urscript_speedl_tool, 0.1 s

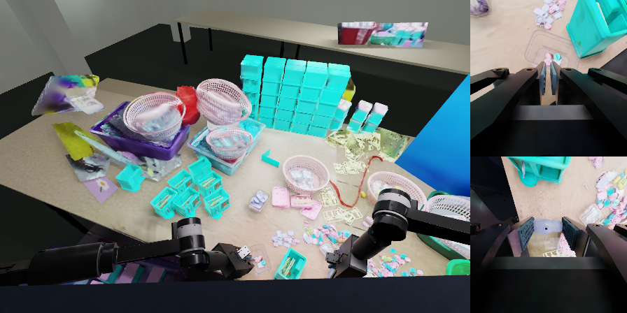R 319 756 179, 0 100 -1, 43 1 90, 45. L 54 801 238, 44 86 26, 58 -5 -81, 7. Base. Camera 867, 0 72 69, 100 0 0

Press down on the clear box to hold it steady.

speedl(in_tool([0.052, -0.019, -0.079, 0.04, 0.00, 1.34]), a=5) # right
rq_move(137) # right
speedl(in_tool([0.003, 0.002, 0.000, 0.00, 0.00, 0.00]), a=5) # left
rq_move(230) # left
set_base([0.000, 0.000, 0.00])
